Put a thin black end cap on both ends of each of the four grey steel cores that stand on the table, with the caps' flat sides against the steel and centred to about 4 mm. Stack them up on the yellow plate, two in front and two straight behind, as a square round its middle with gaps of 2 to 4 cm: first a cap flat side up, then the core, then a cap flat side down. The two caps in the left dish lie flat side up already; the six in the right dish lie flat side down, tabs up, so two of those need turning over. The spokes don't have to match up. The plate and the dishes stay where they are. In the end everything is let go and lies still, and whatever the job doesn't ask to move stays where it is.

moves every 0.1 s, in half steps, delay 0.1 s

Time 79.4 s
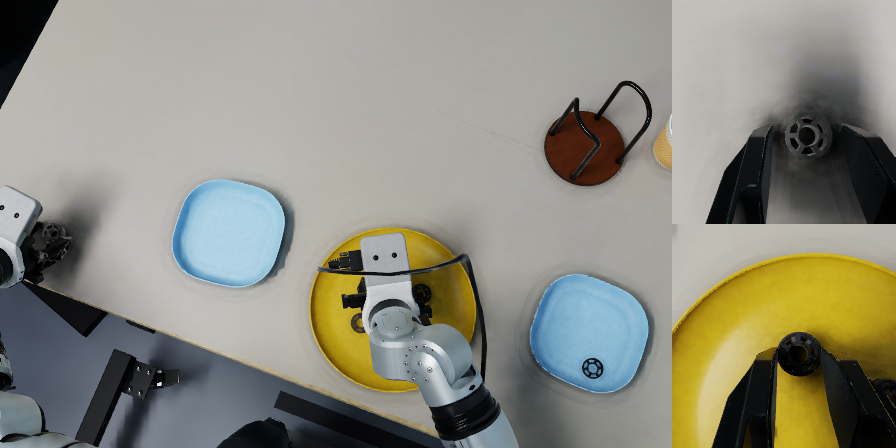C573 R517751307492579561599500513023e542718246 L416756325532576557588499453040e423705261

R500500500500498500513 L500500500500500500478
R500500500500500500508 L500500500500500500488
L500500500500500500493
L500500500500500500493
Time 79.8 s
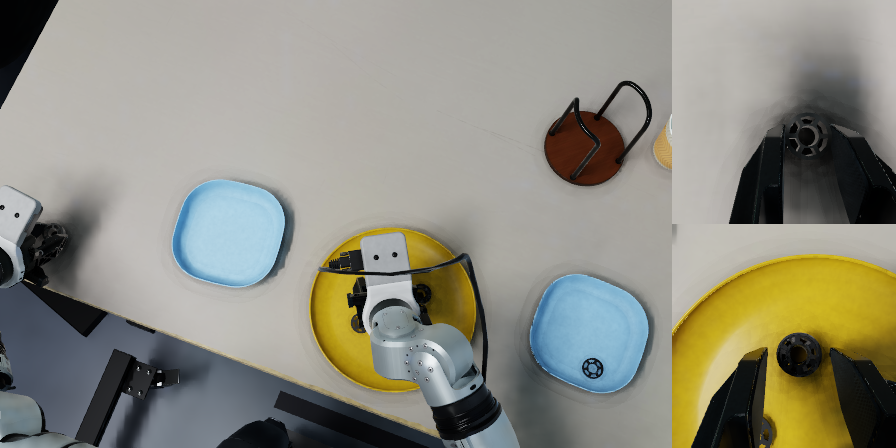C573 R517751307492579561599500513035e543717246 L416756325532576557588499453026e423704261

L500500500500500500493
R500498500 L500492500
R500494500 L500484500
R507484497497500499500 L500470500
R515476494 L500456504
R531474485494500502500 L520448502504504498490
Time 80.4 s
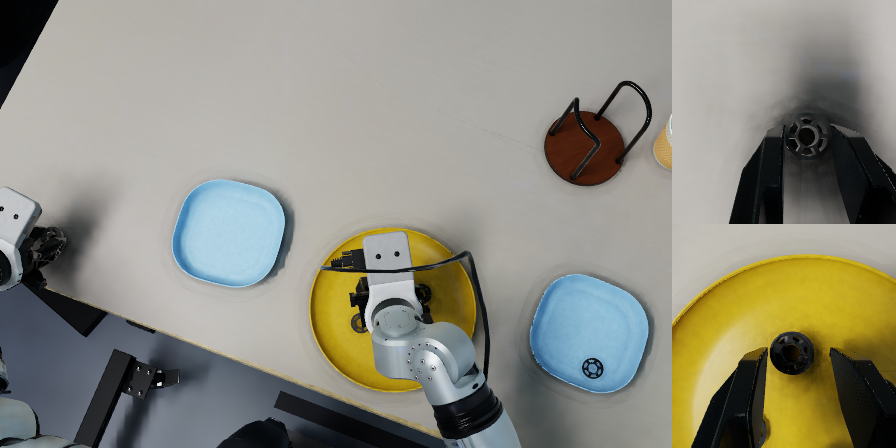C573 R518750307493580560599499513035e543717246 L416755323531577555588498452026e422703260

R546472479492500501500 L540448497504508498490
R558474472490502502500 L574454485504516498490
R567478468488502503500 L596458481507520497490
R578486464486502503500 L621466473507526497490
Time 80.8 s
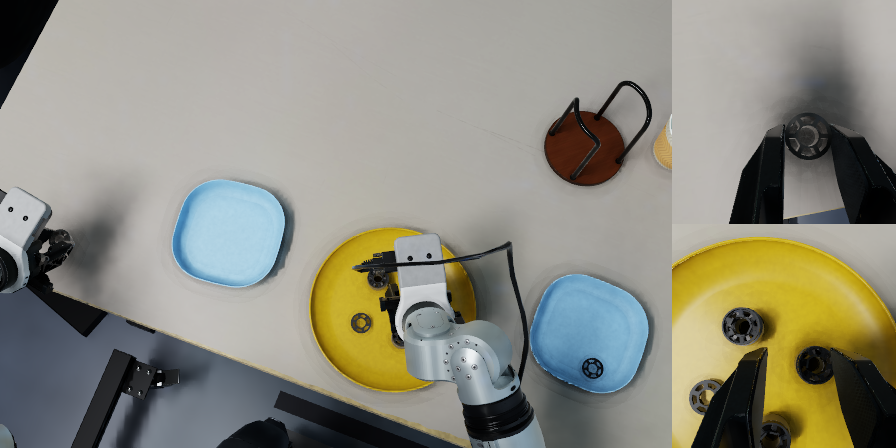C573 R528746303495583555599499511035e549714245 L423749320533578552585499447026e419700255

R585492459484500502500e563460470 L635472467507530495490
R591494459484502502500e564452467 L648480460505534496490
R592500456481502501500 L654486453503534497490
R584504457480502504500 L655494446499536498490
